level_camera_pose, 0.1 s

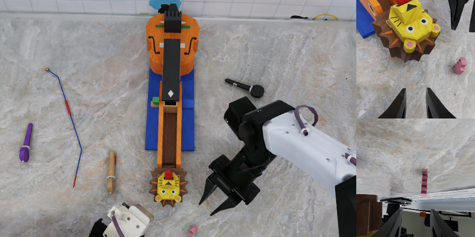R 81 768 208, -54 72 -44, 70 9 -71, 28. L -54 749 163, 51 58 64, 78 0 -63, 19. Camera 841, 2 88 47, 100 -2 0
R520692302446572456570509429028 L487687291551558564578500437019

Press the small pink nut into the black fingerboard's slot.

R521692300450571451571500429028
